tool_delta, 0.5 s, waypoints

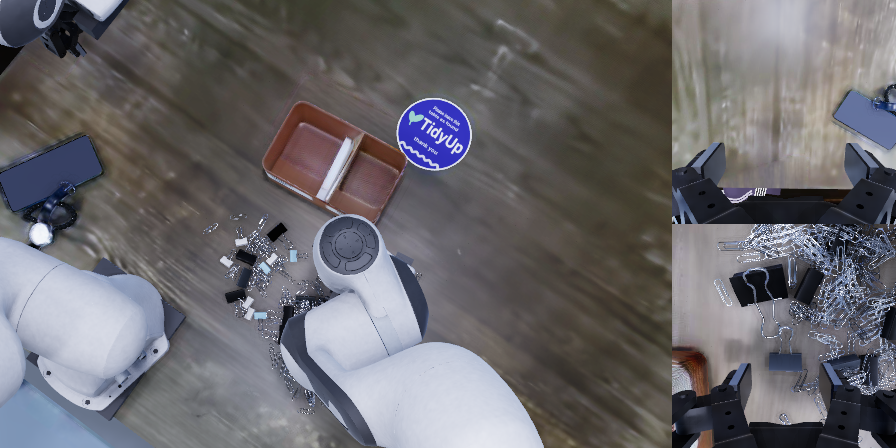R 19 1173 118, 1 100 0, -46 1 -89, 50. L -310 925 425, -3 100 0, -56 -2 -83, 85. Camera 1252, 0 99 17, 100 0 0

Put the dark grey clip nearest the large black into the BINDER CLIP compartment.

R491499529499499501501 L501502499500500500500
